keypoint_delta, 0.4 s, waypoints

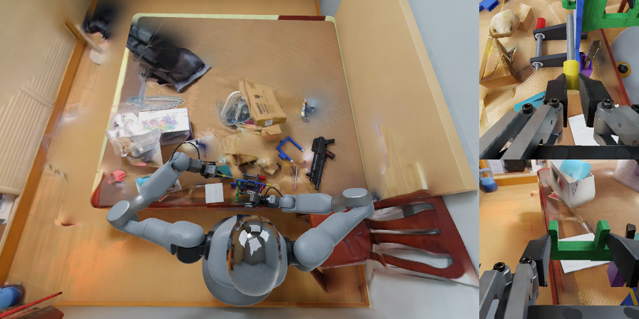R 4 1231 172, -93 32 16, 17 1 99, 54. L -97 1210 304, 70 71 -9, -17 4 -98, 15. Camera 1454, 1 95 32, 100 -1 0

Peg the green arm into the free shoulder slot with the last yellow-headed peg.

R500500500508501541494500460 L514508495503499514498500485
